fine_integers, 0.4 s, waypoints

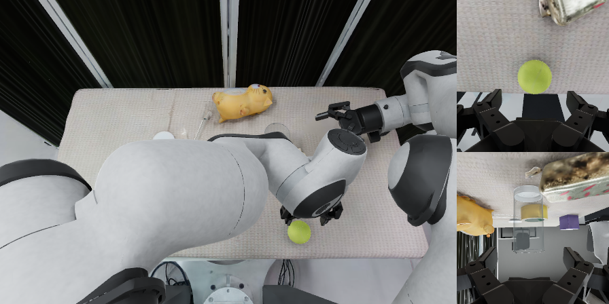R 538 -282 143, -13 93 -35, -99 -13 3, 85. L 281 -213 112, -29 -1 -96, 0 -100 1, 85. Camera 179 1 848, 38 -1 -92, 0 -100 1
53830,-28157,14281,-15680,14053,11239,8494,28104,-21320,11191,30993,-54,-4600,8494

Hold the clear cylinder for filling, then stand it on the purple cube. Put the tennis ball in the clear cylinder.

54210,-28177,14078,-15467,13602,11282,8493,28382,-21862,10258,31059,105,-4539,8494
